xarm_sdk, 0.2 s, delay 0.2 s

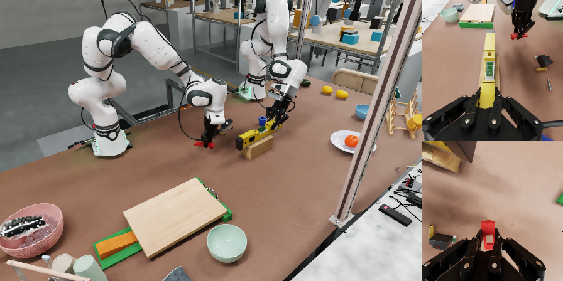R 323 -152 67, -16 -8 -98, 39 -92 1, 32. L 460 153 118, 2 -56 -83, -100 -1 -2, 33. Camera 1270 -850 857, -67 51 -55, 61 79 -1
right.set_servo_cartesian([323.1, -152.5, 66.8, 179.2, 10.1, 23.0])
right.set_gripper_position(304)
left.set_servo_cartesian([460.4, 153.1, 117.6, -178.8, -34.2, -90.3])
left.set_gripper_position(317)

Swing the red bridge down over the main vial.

right.set_servo_cartesian([314.2, -154.5, 72.9, 180.0, 11.7, 24.1])
right.set_gripper_position(5)
left.set_servo_cartesian([460.6, 153.1, 117.7, -178.8, -34.2, -90.3])
left.set_gripper_position(1)
